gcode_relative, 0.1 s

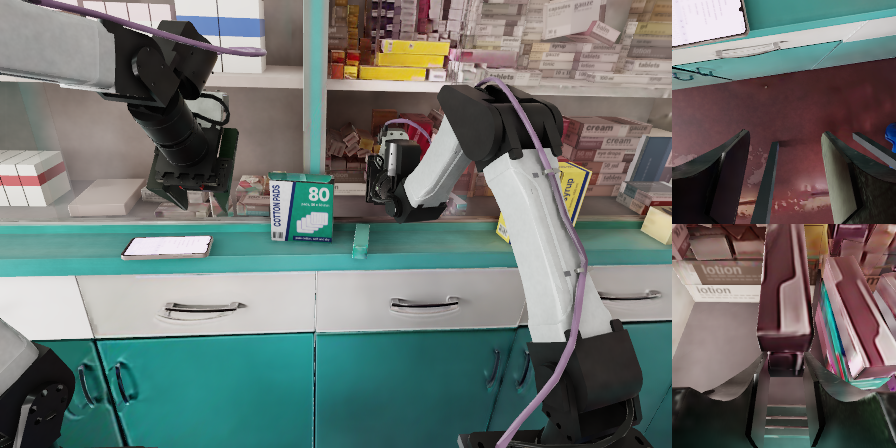R 610 -158 72, 99 4 -10, 4 -100 -2, 26. L 320 160 162, 68 -9 -73, -14 -99 -1, 58. Camera -250 8 406, 89 -8 -44, -7 -100 3

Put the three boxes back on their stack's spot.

T1 G91 G1 X-0.1 Y0.0 Z-4.1 A-0.1 B0.0 C0.2 S19.1
T2 G91 G1 X4.4 Y-10.5 Z-8.5 A-0.1 B-1.5 C-0.4 S57.9
